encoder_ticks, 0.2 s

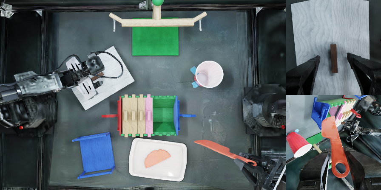R joints 79 -23 38 -53 95 -17, -139 -264 249, 37 73 -57, -36 68 64, 21. L joints 24 -16 52 6 26 -12, 133 197 66, 22 -37 -90, -86 -51 0, 49. Camera 5 0 900, 7 2 -100, -1 -100 -2
2949,1785,2476,1448,3124,1854,21,2320,1870,2644,2115,2346,1911,49

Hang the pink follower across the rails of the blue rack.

2949,1785,2476,1448,3124,1854,0,2303,1830,2595,2105,2435,1919,50
